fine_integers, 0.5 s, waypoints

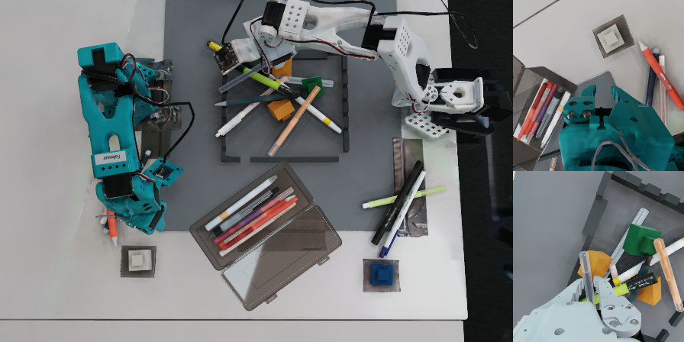R 47 8 50, 0 0 -100, -90 -44 0, 9. L -221 172 84, -20 -2 -98, 37 92 -9, 18. Camera -255 -14 863, 15 5 -99, 6 -100 -4
4667,824,5043,26674,-16565,31,883,-22115,17178,8352,-5686,-28927,838,1775

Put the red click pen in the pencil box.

4669,920,8408,26864,-16686,-56,0,-22482,22238,7453,-2066,-29668,-189,2300
